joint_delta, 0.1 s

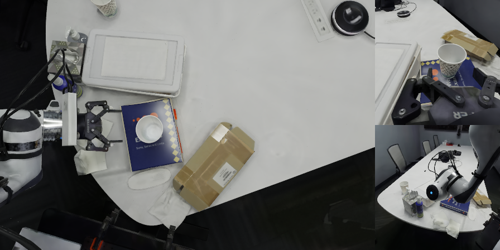R joints 42 42 -6 -115 -60 114 -25, 501 129 180, 28 -81 -51, -95 -31 -3, 88. Camera 464 -94 1011, 11 3 -99, 26 -96 0

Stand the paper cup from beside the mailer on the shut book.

R501480507492522475475501
